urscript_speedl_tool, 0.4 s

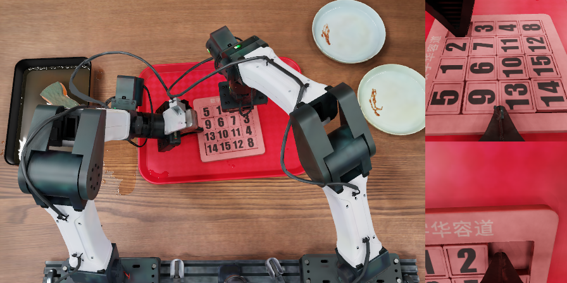R 59 891 368, 6 100 2, 99 -6 12, 0. L -46 891 307, 85 51 10, 11 0 -99, 0. Camera 918, -1 95 30, 100 1 0

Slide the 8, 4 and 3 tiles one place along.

speedl(in_tool([-0.257, 0.025, -0.007, 0.28, -0.73, 0.01]), a=5) # right
rq_move(255) # right
speedl(in_tool([0.000, 0.000, 0.000, -0.01, 0.00, 0.01]), a=5) # left
rq_move(255) # left
